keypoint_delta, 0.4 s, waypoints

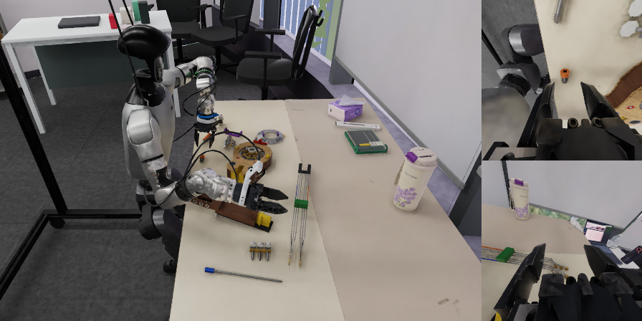R 107 601 642, 97 16 -16, -12 -25 -96, 61. L -137 708 1068, -11 98 -14, 99 11 -1, 41. Camera 768, 0 59 81, 100 0 0

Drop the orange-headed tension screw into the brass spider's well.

R500500500501502504499499496 L500502499492499500501499500
